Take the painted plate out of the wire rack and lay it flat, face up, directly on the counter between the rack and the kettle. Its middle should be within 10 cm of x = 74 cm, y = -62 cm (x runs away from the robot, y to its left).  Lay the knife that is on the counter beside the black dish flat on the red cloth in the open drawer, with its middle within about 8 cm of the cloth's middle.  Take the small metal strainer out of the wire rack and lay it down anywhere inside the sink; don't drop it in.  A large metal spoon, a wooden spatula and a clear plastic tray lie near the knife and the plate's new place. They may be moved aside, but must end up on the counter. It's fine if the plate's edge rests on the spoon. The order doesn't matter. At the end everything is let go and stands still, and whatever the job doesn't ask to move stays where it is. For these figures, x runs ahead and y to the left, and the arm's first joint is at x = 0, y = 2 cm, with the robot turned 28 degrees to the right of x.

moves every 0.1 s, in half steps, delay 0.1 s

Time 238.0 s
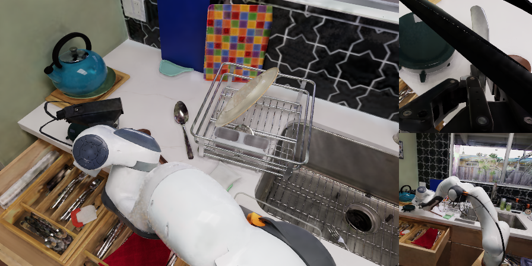C548 R434669400484566573597498524017e517595270

R557498394495508504490
R557500394495508506490
R558500391495508506490
R560504385497508505490
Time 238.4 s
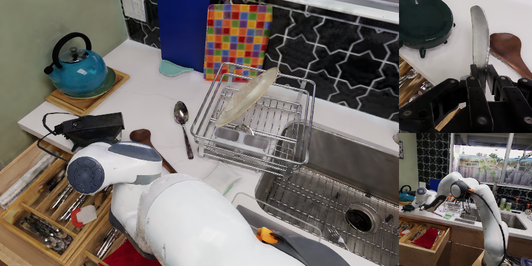C548 R438669386487566574598497520017e519586260

R552502399495506506490
R553502395495508506490
R555502394495508506490
R560502385497510505490
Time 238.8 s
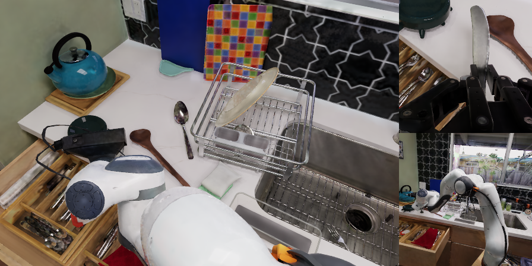C548 R441669374488566574598498518017e522580253

R554502401495510504490
R558500398495510504490
R559500395495510504490
R563502388497510503490
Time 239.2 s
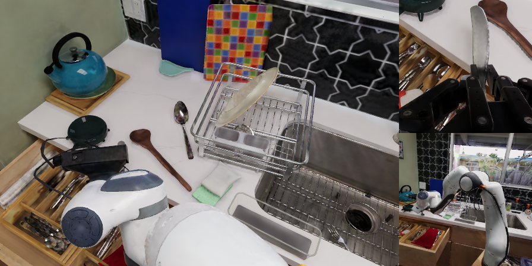C548 R445670363490566574599498516017e527575247

R557504402497510503490
R556506398497510503490
R557508394497510505490
R559510387497510505490
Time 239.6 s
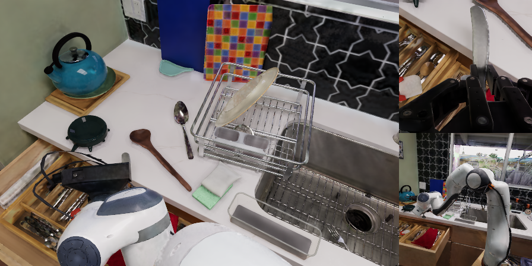C548 R449670352492566575599498512017e532571241

R552508406495508506490
R552522408495508504490
R555536411497508503490
R553542418497508503490
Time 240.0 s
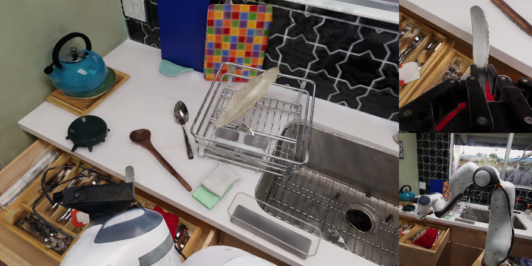C548 R453672341494566575600498509017e537568237

R552562427497506503490
R549574438497504505490
R546580449497504505490
R543590460497504505490
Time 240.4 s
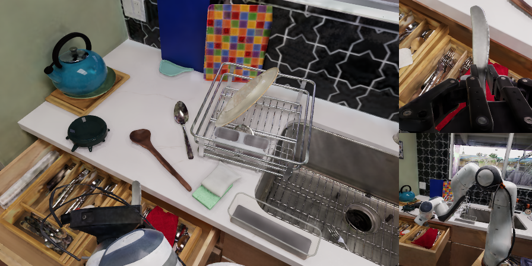C548 R457680334495566575600498508017e537568236

R537600468495504504490
R533608476495504504490
R525590480493504504490
R523592485493502504490
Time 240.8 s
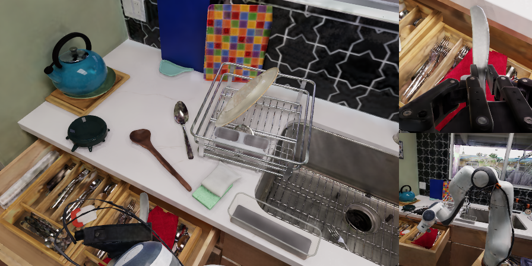C548 R461692332496565576600498508017e533570238

R521594492493502504490
R520602496493502506490
R516586497493502506490
R512592499493502504490
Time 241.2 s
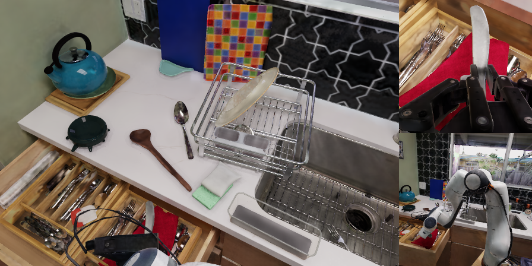C548 R464705332496565576600497507017e525574242

R510596499493502504490
R508578498493502504490
R510566497493502504490
R510552497493502504490
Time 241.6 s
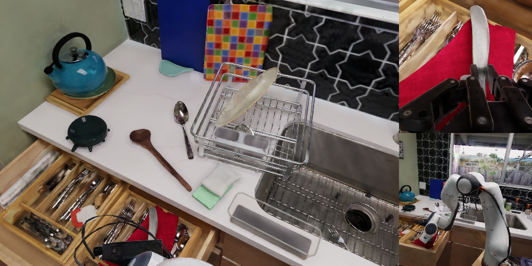C548 R464716333496565576600497507017e519578247

R509538495493502506490
R510530493493502506490
R512522492493502504490
R512516490493502504490
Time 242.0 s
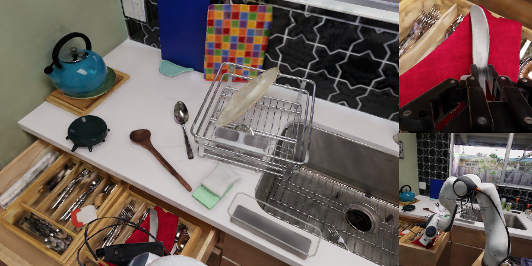C548 R464719333496565576600498507017e516581249

R512510490493502504523
R513510488493502504523
R515510487493502504522
R514510485493502504514
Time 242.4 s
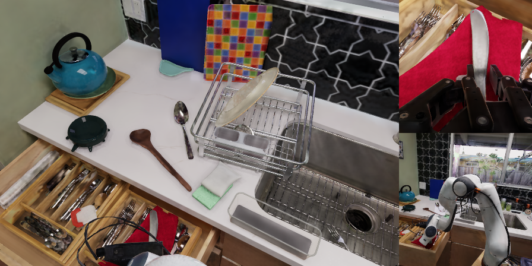C548 R463719334496565576600498507030e516581249

R514488485492502502505
R512462484
R514414485490504503520
R520372482487508504520
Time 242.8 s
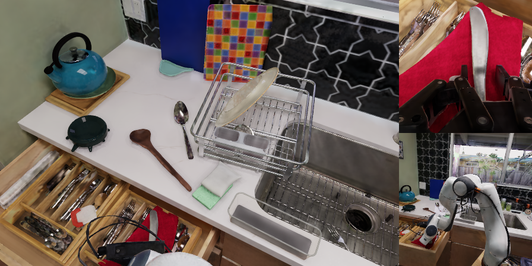C548 R463718333495567574600501506043e519579248

R535344484476516509517
R551332481468522511508
R563332480461524516500
R567340474459524516500
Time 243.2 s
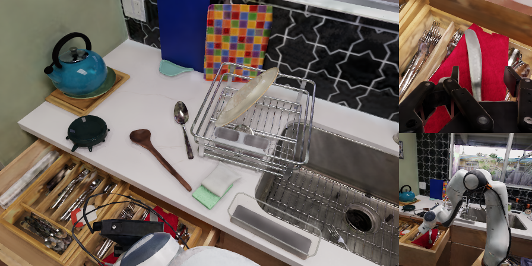C548 R465699334498574567600506496060e530572242

R566348470457524517500
R565356466455524517500
R565360464454524515500
R562364461453524516500
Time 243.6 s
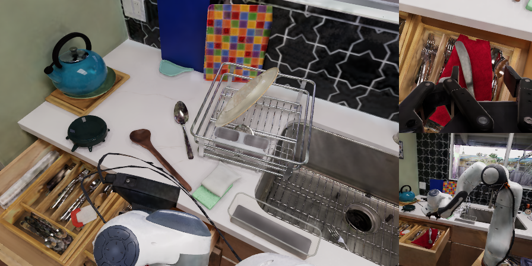C548 R472675335499586552597514479060e547566232

R552368464454522515500
R542372467454520515500
R528402469462514513500
R517430472467510510500
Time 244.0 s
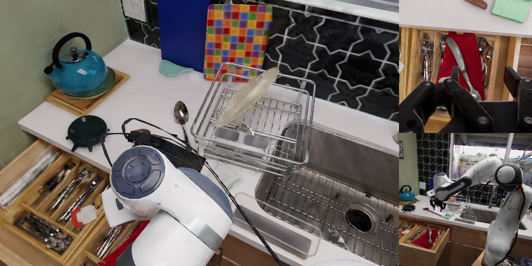C548 R481652334497594533590517461060e559564225

R505468474476504505500
R497494474482498501500
R493506475485496500500
R493510477487494500500
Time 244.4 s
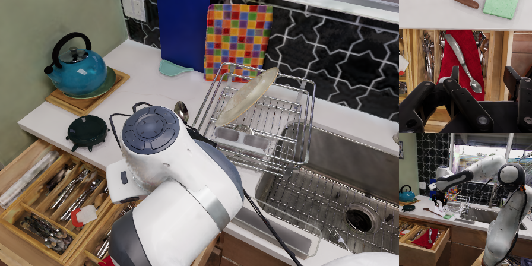C548 R483646333496596529588517456060e561564224

R494510479490494501500
R494510481490494501500
R496508485492496500500
R497504488494498500500
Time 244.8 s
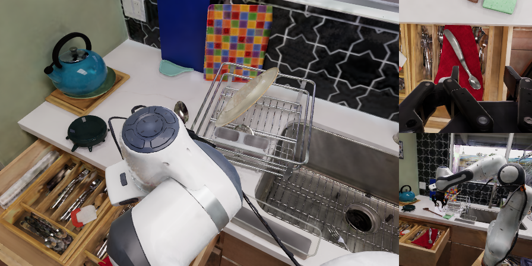C548 R482647331495597526589516457060e562564224

R498500494
hold
hold
hold
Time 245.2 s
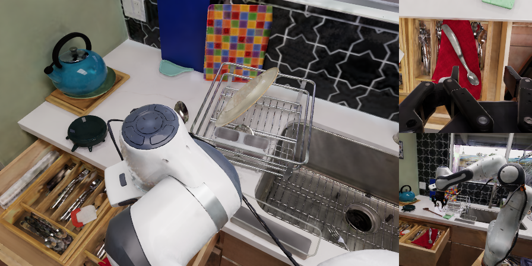C548 R482648330495597523589515458060e562564224

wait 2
R501500504501504502500e498500501
R500500508498512507500e496500499
R501498516494526516500e494500500
R504496528493544525500e487500500
R506492542489562532500e484500501
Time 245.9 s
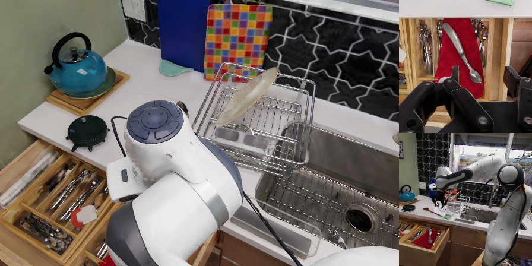C548 R482647331491598520584518450060e561564225

R506488557487580541500e478500502
R508484571485594548500e474500505
R513480586482606553500e471500508
R523476600479616558500e470500513
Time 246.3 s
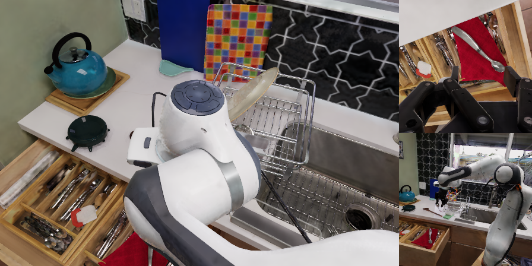C548 R483645338479596518557527422060e559564225

R537470614475624564500e470502517
R553466624472632567500e471502521
R570462634468636570500e474502524
R589460641465638573500e477504530
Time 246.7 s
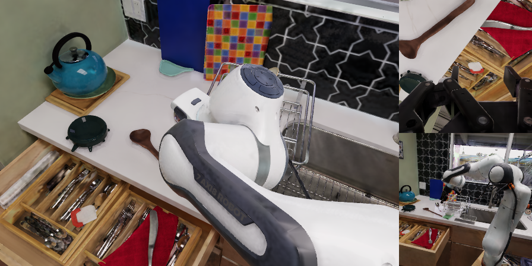C548 R489640354459588524492522403060e556564227

R608460641464636577500e480504533
R626462640463634580500e485506536
R643466633463630582500e490506536
R653470624465624581500e494506537
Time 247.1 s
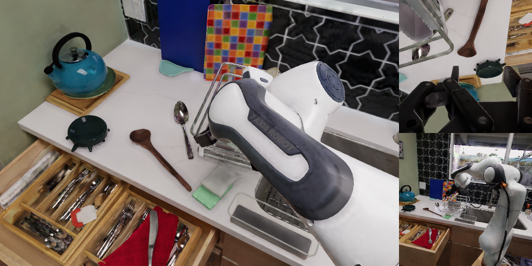C548 R505633374447574541430488430060e554565231

R659474610467618578500e497506534
R659480595470608575500e501506533
R652484579473596570500e503506530
R639490564477584563500e503506526
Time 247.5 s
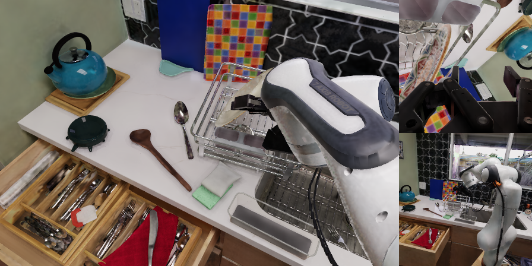C548 R529629390448560561417448481060e554566236

R623494550482572553500e504506522
R598498536486558544500e503504518
R567502524490540530500e501504512
R539504514492526517500e500502508
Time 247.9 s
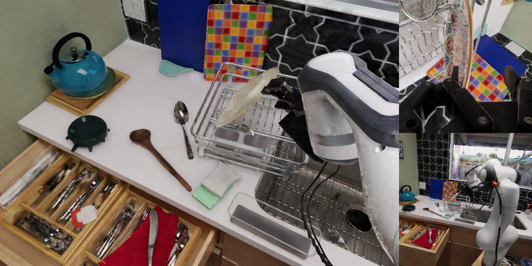C548 R548627397455552573435425513060e555567239

R521506508494516508500
R512506505497512503500
R511506503496510501500
R513508500498508501500
